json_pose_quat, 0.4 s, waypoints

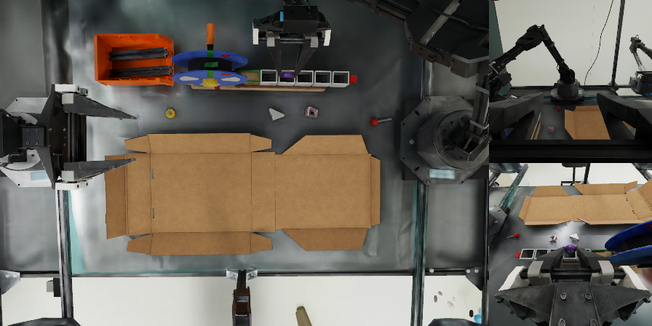R 149 -98 97, -81 1 -58, 1 100 -1, 27. L -4 177 328, -2 -100 1, -100 2 0, 54. Camera -22 5 864, -3 -1 -100, 0 -100 1
{"right": {"position": [0.149, -0.098, 0.097], "rotation": [0.458, -0.006, -0.889, 0.000], "gripper": 0.027}, "left": {"position": [-0.004, 0.177, 0.328], "rotation": [0.508, 0.491, -0.503, 0.497], "gripper": 0.054}}

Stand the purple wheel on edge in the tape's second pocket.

{"right": {"position": [0.150, -0.099, 0.090], "rotation": [0.464, -0.007, -0.886, -0.002], "gripper": 0.000}}
